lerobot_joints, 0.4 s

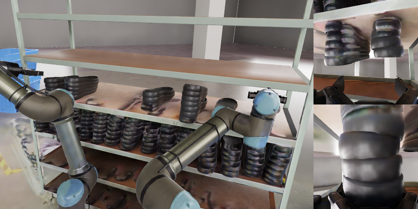R joints -68 -136 -23 -33 119 -5, 855 121 1035, 61 78 -18, -79 62 1, 82. L joints 70 -103 -39 -193 33 160, -171 668 1048, 75 61 -24, -63 78 0, 87. Camera 162 -731 1319, 22 92 -32, 97 -22 3
{"right_j1.pos": -67.7, "right_j2.pos": -135.9, "right_j3.pos": -23.2, "right_j4.pos": -32.6, "right_j5.pos": 118.8, "right_j6.pos": -4.7, "right_grip.pos": 93, "left_j1.pos": 70.1, "left_j2.pos": -103.4, "left_j3.pos": -39.2, "left_j4.pos": -193.1, "left_j5.pos": 33.2, "left_j6.pos": 159.6, "left_grip.pos": 100}

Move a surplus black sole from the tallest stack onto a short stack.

{"right_j1.pos": -67.7, "right_j2.pos": -135.8, "right_j3.pos": -23.2, "right_j4.pos": -32.5, "right_j5.pos": 118.8, "right_j6.pos": -4.4, "right_grip.pos": 48, "left_j1.pos": 70.1, "left_j2.pos": -103.4, "left_j3.pos": -39.2, "left_j4.pos": -193.1, "left_j5.pos": 33.2, "left_j6.pos": 159.6, "left_grip.pos": 100}
